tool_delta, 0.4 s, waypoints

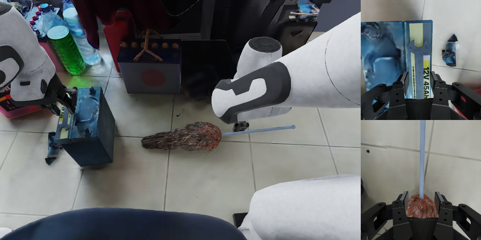R 184 682 420, 0 100 0, 7 0 -100, 45. L -351 590 406, 0 100 0, -99 0 -12, 35. Camera 812, 0 85 53, 100 0 0

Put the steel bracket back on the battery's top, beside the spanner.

R500500500500500500501 L500504474500500500511
